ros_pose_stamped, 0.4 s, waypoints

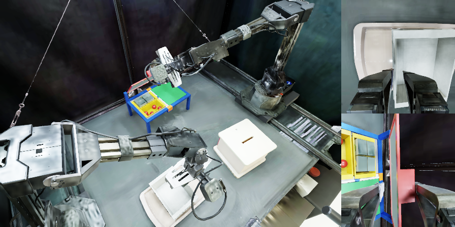R 293 -40 211, 70 37 -61, 65 3 76, 47. L -88 100 80, -1 12 -99, -3 99 12, 13. Camera -246 265 681, 53 -38 -76, -59 -81 0
right_pose: {position: {x: 0.2926, y: -0.0400, z: 0.2106}, orientation: {x: 0.567, y: 0.697, z: 0.405, w: 0.170}}
right_gripper: {position: 0.0470}
left_pose: {position: {x: -0.0884, y: 0.0997, z: 0.0795}, orientation: {x: 0.014, y: -0.998, z: -0.060, w: 0.002}}
left_gripper: {position: 0.0131}

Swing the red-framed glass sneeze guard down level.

right_pose: {position: {x: 0.2635, y: -0.0411, z: 0.1817}, orientation: {x: 0.515, y: 0.692, z: 0.461, w: 0.207}}
right_gripper: {position: 0.0406}
left_pose: {position: {x: -0.0811, y: 0.1266, z: 0.1358}, orientation: {x: 0.017, y: -0.999, z: -0.044, w: 0.006}}
left_gripper: {position: 0.0600}
